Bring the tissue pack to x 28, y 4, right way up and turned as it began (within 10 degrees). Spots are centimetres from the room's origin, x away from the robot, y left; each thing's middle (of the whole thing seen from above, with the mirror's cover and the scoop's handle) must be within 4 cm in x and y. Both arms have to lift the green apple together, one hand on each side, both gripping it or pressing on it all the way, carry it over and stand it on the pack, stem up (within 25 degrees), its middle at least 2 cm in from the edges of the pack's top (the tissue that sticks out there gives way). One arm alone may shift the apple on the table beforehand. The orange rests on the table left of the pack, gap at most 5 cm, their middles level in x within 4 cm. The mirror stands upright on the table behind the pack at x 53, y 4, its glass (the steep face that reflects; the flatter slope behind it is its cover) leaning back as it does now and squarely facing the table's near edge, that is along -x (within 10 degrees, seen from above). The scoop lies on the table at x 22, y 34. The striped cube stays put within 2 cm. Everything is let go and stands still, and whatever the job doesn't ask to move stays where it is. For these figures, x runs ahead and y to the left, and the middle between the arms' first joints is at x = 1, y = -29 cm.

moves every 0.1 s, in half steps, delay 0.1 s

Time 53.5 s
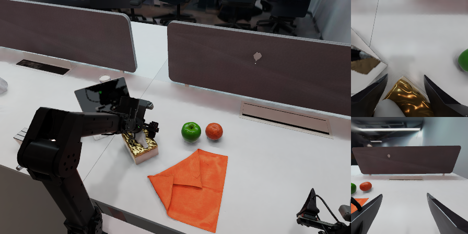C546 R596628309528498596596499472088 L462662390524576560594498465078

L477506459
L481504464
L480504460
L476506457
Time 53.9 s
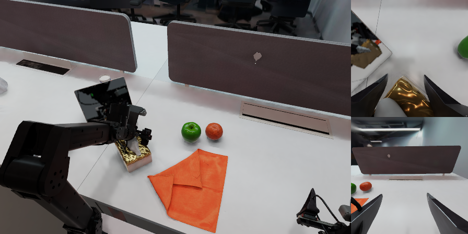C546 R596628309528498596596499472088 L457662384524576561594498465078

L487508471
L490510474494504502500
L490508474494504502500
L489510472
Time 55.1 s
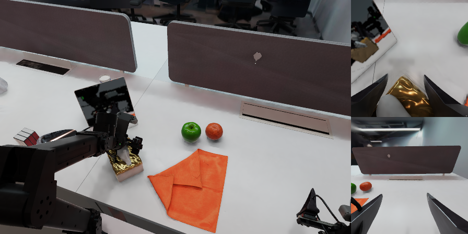C546 R596628309528498596596499472088 L451661375524576561593499464078

L501508489
L501508489
L501508491
L500506494
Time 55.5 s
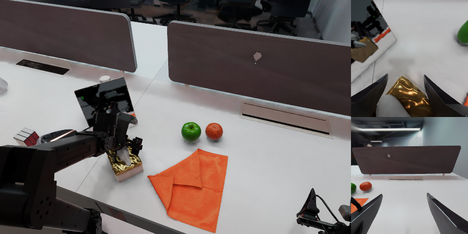C546 R596628309528498596596499472088 L451661374524576560593499464078

L501506496
L501506496
L501504496
L499504498
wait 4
L501472502
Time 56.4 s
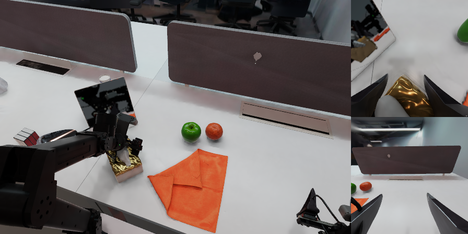C546 R596628309528498596596499472088 L451662374525577559593498463078

L502444506
L504412513
L506392521508500500500
L523396522506504500510
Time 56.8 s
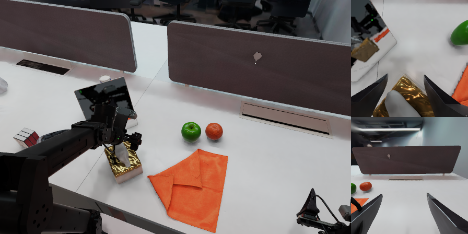C546 R596628309528498596596499472088 L452652374525579557593498463078

L540406521502510501510
L556438520501516504506
L562466519501518504500
L567488519503520503500
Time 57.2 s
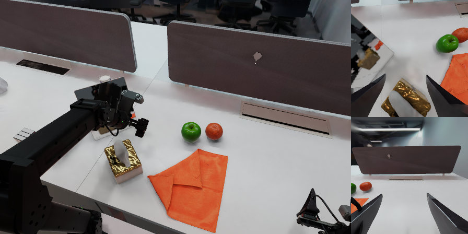C546 R596628309528498596596499472088 L460639377528580553589498455087

L569494521505520503500
L570496525506522505500
L571494527507522504500
L571494527507524502500
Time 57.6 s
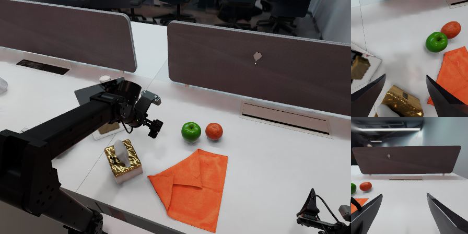C546 R596628309528498596596499472088 L473642378533583546582500442087

L571494527507524502500
L573492526505526503500
L576492523503528503500
L575492521503530503500
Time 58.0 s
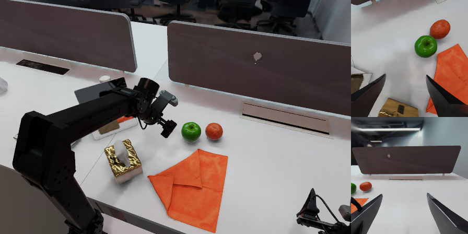C546 R596628309528498596596499472088 L487644382537585537569502428087

L575492521503532503500
L575490521501532504500
L577490520501532504500
L576494517501530502500
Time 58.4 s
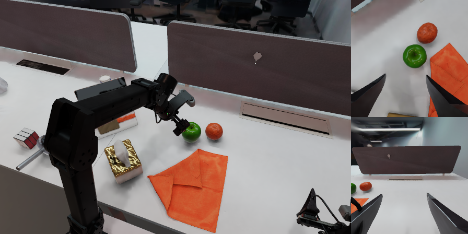C546 R596628309528498596596499472088 L501646385539588527553502415087

L576496515501528502500
L573500513499526502500
L575502513498524501500
L547496509501514498500
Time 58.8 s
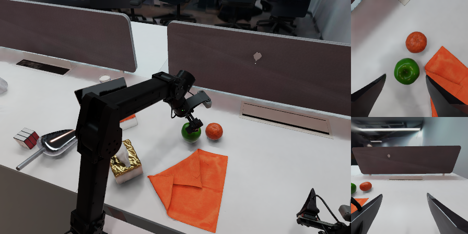C546 R596628309528498596596499472088 L513648386540590518540500408087

L542496506501510498500
L549494510501510498500
L549500510501510498500
L532496503503508497500
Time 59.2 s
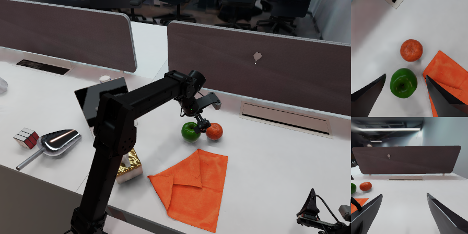C546 R596628309528498596596499472088 L521651387539591512533499406087

L527490506503506495500
L530488510505506494500
L530492508503506495500
L529492506503504495500
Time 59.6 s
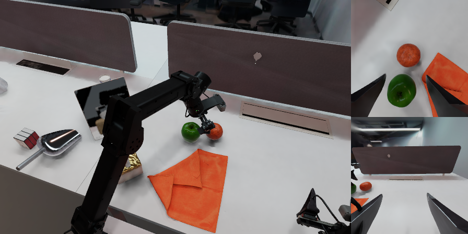C546 R596628309528498596596499472088 L525653387539592510529498404087

L525490507503504495500
L525488507503504495500
L525488507503504495500
L525490505505504494500
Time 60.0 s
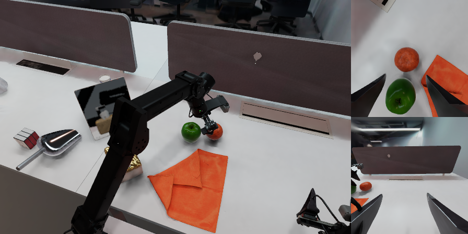C546 R596628309528498596596499472088 L528654388538592507527496404087

L518488505505502494500
L514484506505502494500
L511482509505500494500
L511484507505500494500
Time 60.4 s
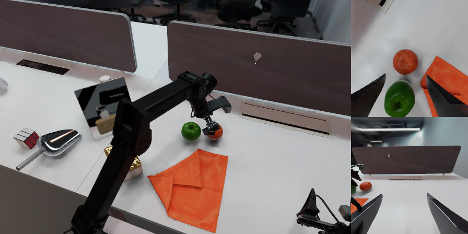C546 R596628309528498596596499472088 L529654387538592507526496404087

L511486507505500494500
L511486507505500494500
L511486507505500494500
L507490504503500495500
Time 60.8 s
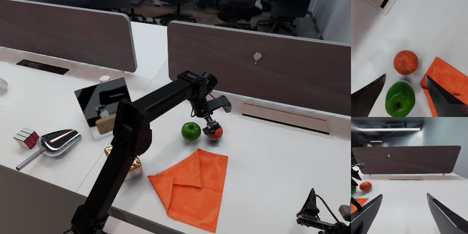C546 R596628309528498596596499472088 L530654388539592507526497403087

L503492503
L501494502
L500496500
hold
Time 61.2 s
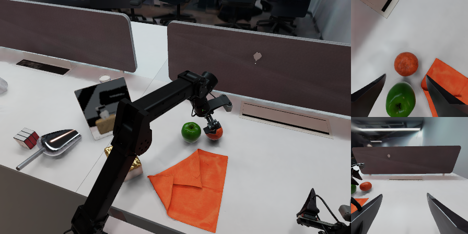C546 R596628309528498596596499472088 L530653388540591508526497403087

hold
hold
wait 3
L512526505
L523550508
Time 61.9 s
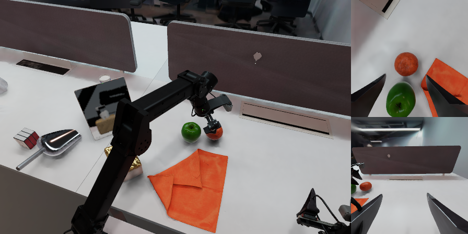C546 R596628309528498596596499472088 L531653388541591509526498403087

L528566508
L526570504
L518550505
L514536504
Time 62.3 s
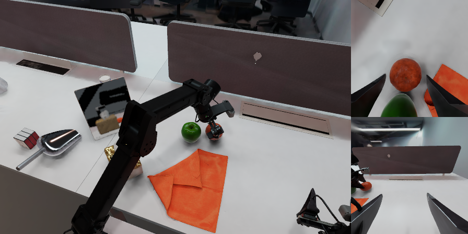C546 R596628309528498596596499472088 L535663389541591508525497403087

L507522502501498502470
L502516501501498502470
L498512501501500502483
L498512501499500504486
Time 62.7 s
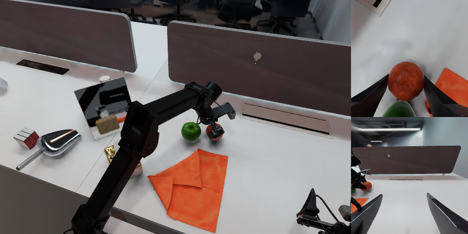C546 R596628309528498596596499472088 L537665390542590509525497403072

L498512499499500504486
L496512499499498504486
L496490499
L498470499
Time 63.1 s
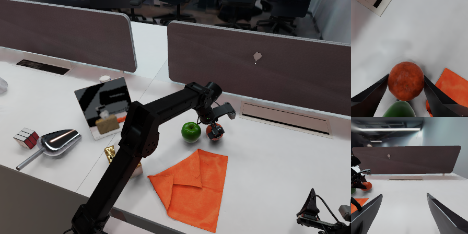C546 R596628309528498596596499472088 L536665390541591509526498403072

L498454499
L499446498
L499468496
L498490494
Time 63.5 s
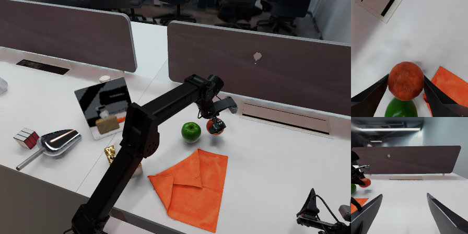C546 R596628309528498596596499472088 L536657390541591510526499403072

L501502496
hold
hold
L502496501
